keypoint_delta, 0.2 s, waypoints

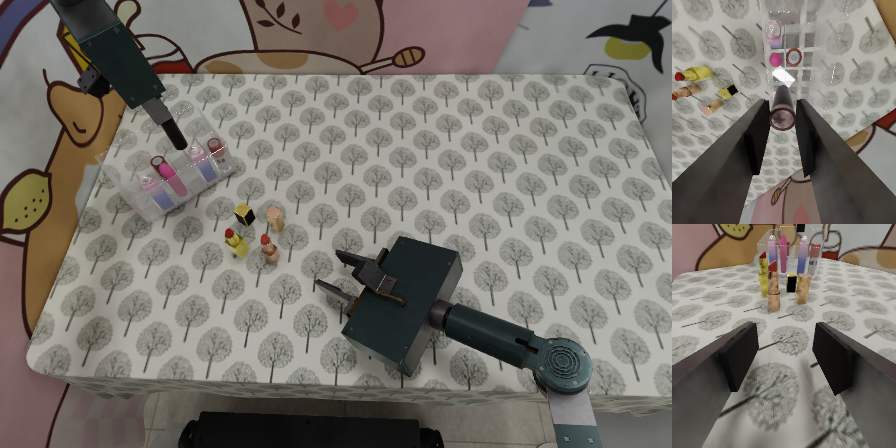R -12 486 178, -77 42 48, 53 0 85, 45. L -257 355 371, 5 100 4, -61 0 79, 20. Camera 527, -2 88 47, 100 2 0

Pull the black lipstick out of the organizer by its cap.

R501502501498500496502500503 L518499493513500489489500520
